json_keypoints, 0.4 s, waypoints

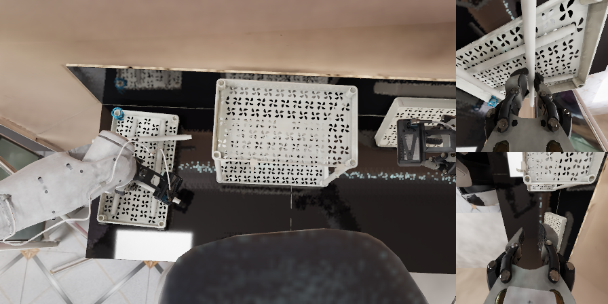R 300 -341 355, 4 27 -96, 99 -15 0, 30. L 345 226 68, -1 0 -100, -85 52 1, 10. Camera 189 14 1064, 20 -2 -98, -10 -99 0
{"right": {"points": [294.6, -373.9, 470.2, 275.3, -337.2, 354.9, 324.7, -344.7, 355.0]}, "left": {"points": [346.8, 225.7, 188.0, 332.7, 233.5, 68.1, 358.3, 217.9, 67.8]}}

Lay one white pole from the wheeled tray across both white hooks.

{"right": {"points": [294.4, -374.0, 469.9, 274.9, -337.2, 354.6, 324.8, -344.8, 354.8]}, "left": {"points": [331.7, 202.9, 337.1, 329.5, 203.8, 216.7, 348.4, 197.5, 218.0]}}
